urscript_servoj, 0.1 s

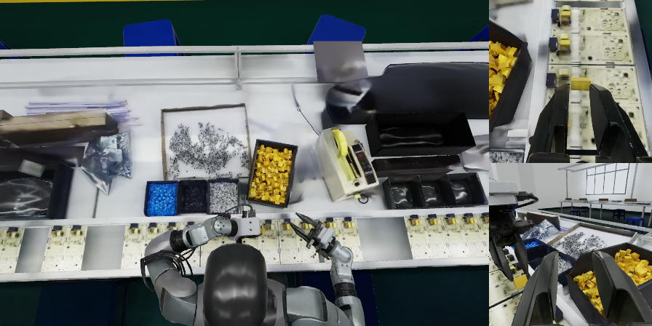R joints 9 -42 2 0 52 -32 61, 216 -160 209, 59 79 14, 80 -59 -2, 28. L joints -51 40 -45 -37 -41 62 -24, 188 -53 153, 2 -77 -64, -100 -2 0, 16. Camera 78 3 1079, 34 -1 -94, 1 -100 1
servoj([0.1524, -0.7325, 0.0429, -0.0007, 0.9079, -0.5594, 1.0640]) # right
rq_move(167) # right
servoj([-0.8825, 0.6949, -0.7800, -0.6400, -0.7121, 1.0803, -0.4234]) # left
rq_move(204) # left

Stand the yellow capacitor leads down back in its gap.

servoj([0.1827, -0.7541, -0.0160, 0.0513, 0.9492, -0.5653, 1.0779]) # right
rq_move(166) # right
servoj([-0.9809, 0.5081, -0.8142, -0.5839, -0.7255, 1.3755, -0.3343]) # left
rq_move(255) # left
